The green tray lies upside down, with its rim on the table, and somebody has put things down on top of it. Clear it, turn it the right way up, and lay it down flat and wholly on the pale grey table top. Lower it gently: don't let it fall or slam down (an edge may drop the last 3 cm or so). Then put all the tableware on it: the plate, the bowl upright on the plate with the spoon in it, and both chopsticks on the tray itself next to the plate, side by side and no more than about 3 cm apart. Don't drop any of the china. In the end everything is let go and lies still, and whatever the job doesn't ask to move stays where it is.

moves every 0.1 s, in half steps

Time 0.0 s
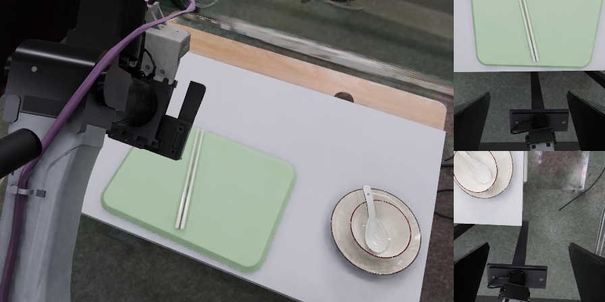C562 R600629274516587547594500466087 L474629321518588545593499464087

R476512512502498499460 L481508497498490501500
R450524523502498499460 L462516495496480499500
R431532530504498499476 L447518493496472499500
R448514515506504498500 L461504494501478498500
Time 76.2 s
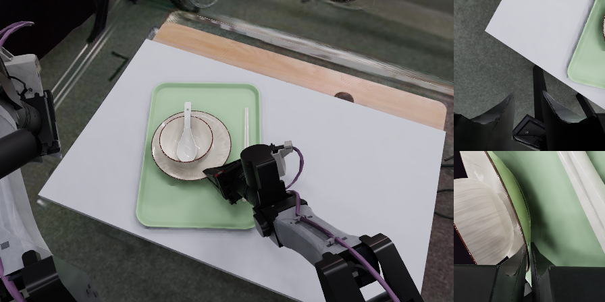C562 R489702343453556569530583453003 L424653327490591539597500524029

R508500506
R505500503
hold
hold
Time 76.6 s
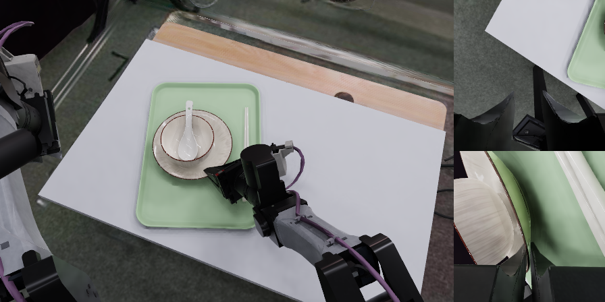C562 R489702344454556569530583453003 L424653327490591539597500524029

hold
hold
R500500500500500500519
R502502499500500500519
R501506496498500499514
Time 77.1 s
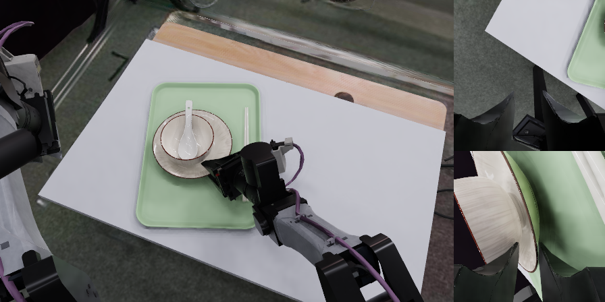C562 R489700345454553571529585455021 L424653327490591539597500524029

R506516490495500497500
R506516490495500497500
R506516490495500497500
R504516491
R504516491
R504514491
R504514491
R504514491
R504512493
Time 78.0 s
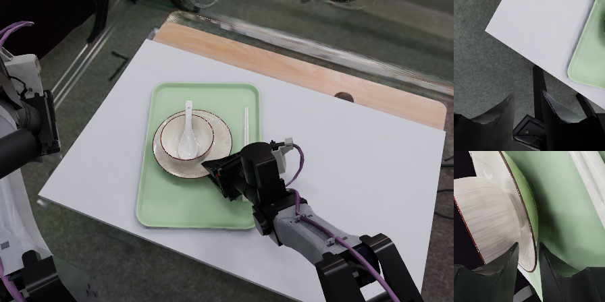C562 R489700345454554570529584455021 L424653327490591539597500524029

R504512493
R502510493
R503506495
R501504498
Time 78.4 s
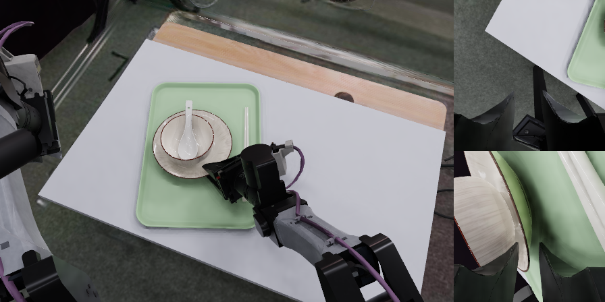C562 R489701344454555570530583454021 L424653327490591539597500524029

hold
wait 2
R510480483
R523460467
R532432457
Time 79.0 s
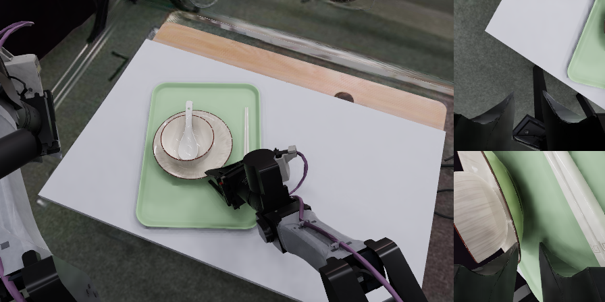C562 R492700339455557568531582452022 L424653327490591539597500524029

R536414456504498501500
R556412452503494495500
R578416449501492489500
R584428456503492489500
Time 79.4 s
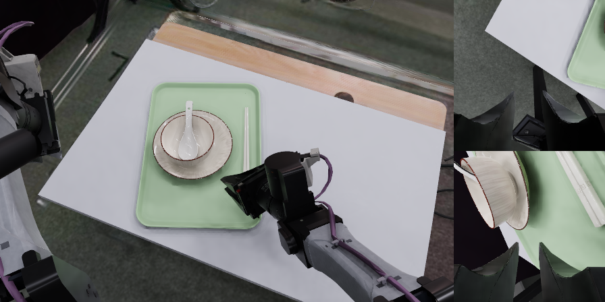C562 R502688330458561567535579450022 L424653327490591539597500524029

R570434461505490488500
R560446462503488489500
R539466473502488493500
R539462475502490493500
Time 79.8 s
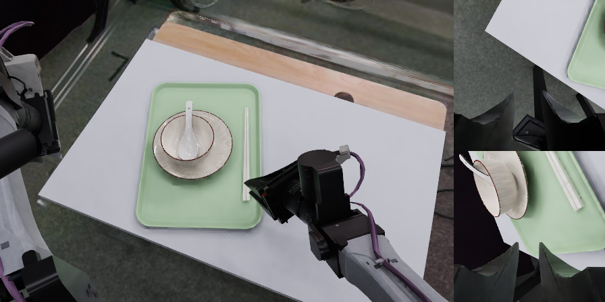C562 R512680325460563566542577451022 L424653327490591539597500524029

R547462467500488492500
R558452462499490490500
R542454479505490495500
R540456477507490494500
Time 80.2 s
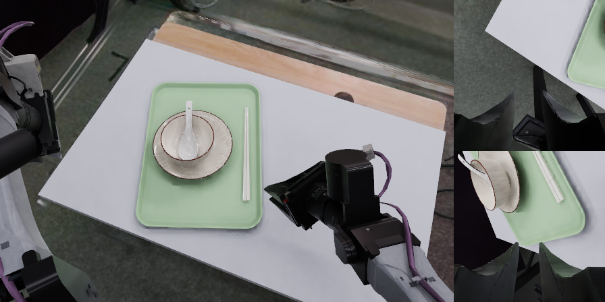C562 R521674319463567564547573451022 L424653327490591539597500524029

R544462470502488491500
R556454463501490489500
R540458479505490495500
R539452482507490494500
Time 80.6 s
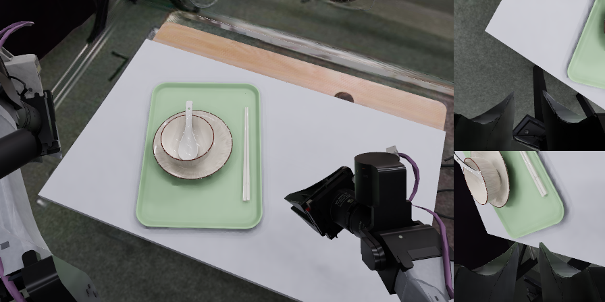C562 R530670313465571561553569450022 L424653327490591539597500524029

R543454476504488493500
R550442477506488492500
R537436492511490495500
R529436499514490496500
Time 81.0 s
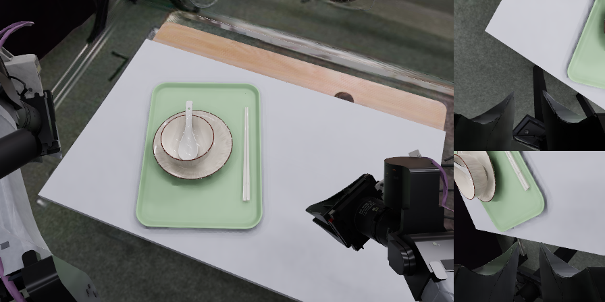C562 R538667307468575558558564449022 L424653327490591539597501524029

R524446498512490497500
R524450498510492497500
R519450503510492497500
R516452506510492499500
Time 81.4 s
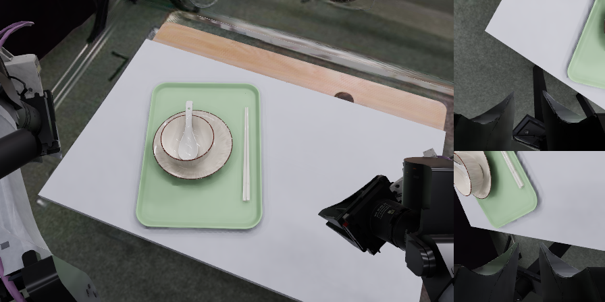C562 R543664304469576557561562450022 L424653327490591539597501524029

R512456507510494499500
R510458506511494501500
R510458506511494501500
R510458506509496502500
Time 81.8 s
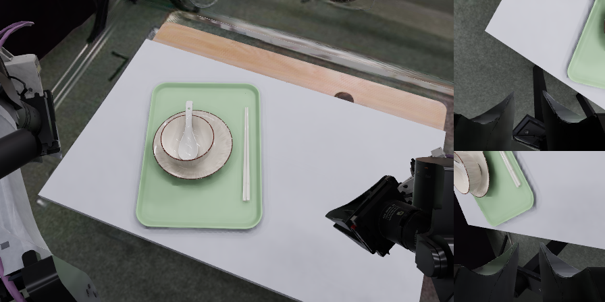C562 R545662303470577556563561451022 L424653327490591539597501524029

R508460508509496502500
R503464512509496504500
R501466512509496504500
R499468513509496504500
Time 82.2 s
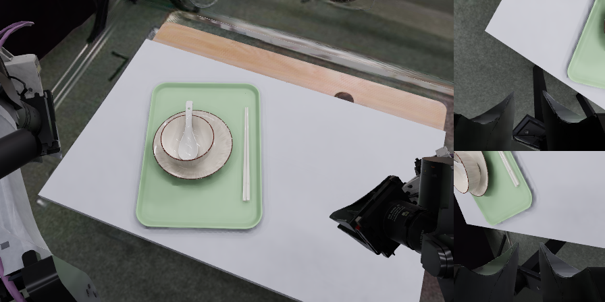C562 R546661302470577556564560452022 L424653327490591539597501524029

R497468513509498504500
R497468513509498504500
R497468513509498504500
R499474511507498504500
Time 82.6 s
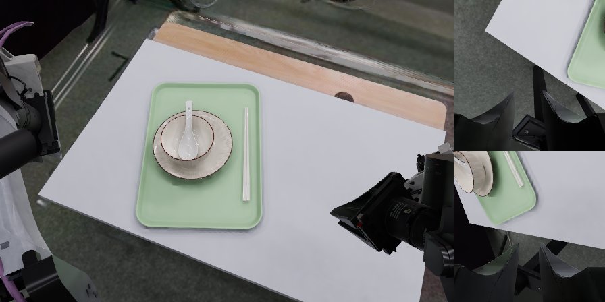C562 R546659303469575558564562454022 L424653327490591539597501524029

R500484506
R499494502
hold
hold
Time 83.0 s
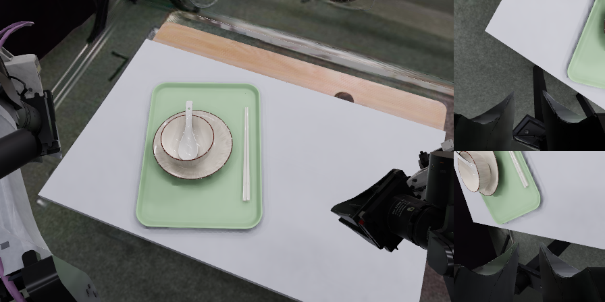C562 R546657304468574559563563455022 L424653327490591539597501524029

hold
hold
hold
hold
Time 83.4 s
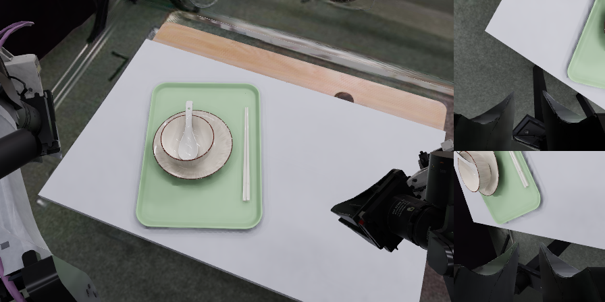C562 R546657304468574559563563455022 L424653327490591539597501524029

hold
hold
hold
hold
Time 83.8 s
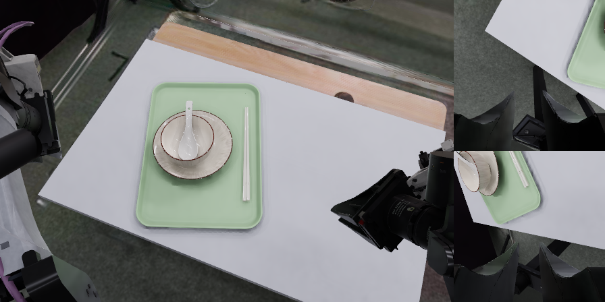C562 R546657304468574559563563455022 L424653327490591539597501524029

hold
hold
hold
hold
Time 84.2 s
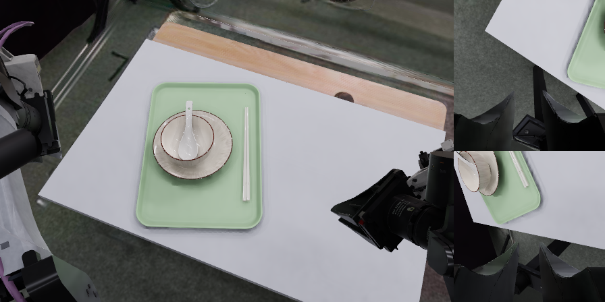C562 R546657304468574559563563455022 L424653327490591539597501524029

done
